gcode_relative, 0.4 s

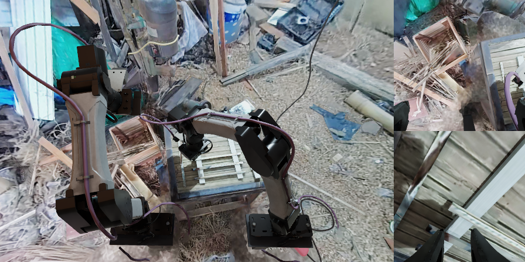R 247 58 55, -1 0 -100, 71 -70 -1, 22. L 279 271 315, 46 -1 -89, -1 -100 0, 90. Camera -152 38 869, 53 1 -85, 1 -100 -1

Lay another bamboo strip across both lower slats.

T1 G91 G1 X-3.8 Y21.6 Z-1.9 A-0.5 B0.0 C-10.9 S22.5
